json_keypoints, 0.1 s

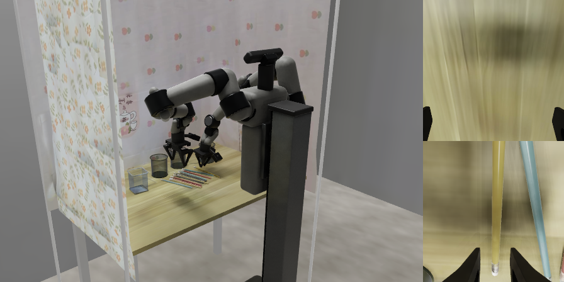R 478 -98 35, 21 1 -98, -9 100 -1, 22. L 308 178 188, -1 1 -100, -100 1 1, 89. Camera -1003 1124 866, 71 -62 -34, -65 -76 0
{"right": {"points": [453.4, -99.4, 152.8, 480.3, -118.5, 35.5, 476.5, -77.0, 35.3]}, "left": {"points": [308.5, 177.1, 307.5, 253.0, 178.2, 187.9, 362.3, 177.5, 187.1]}}

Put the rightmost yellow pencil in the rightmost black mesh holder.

{"right": {"points": [455.0, -98.2, 150.5, 481.5, -116.0, 33.0, 478.0, -75.0, 33.3]}}
